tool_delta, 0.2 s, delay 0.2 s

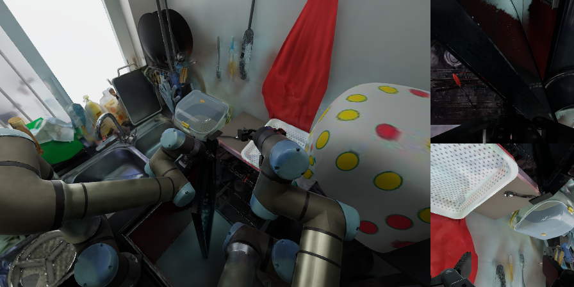R 147 486 495, -3 52 85, -100 -1 -3, 88. L -29 729 567, 40 82 41, -72 1 69, 0. Camera 1104, 0 75 66, 100 0 0

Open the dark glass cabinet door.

L513517493500500500499
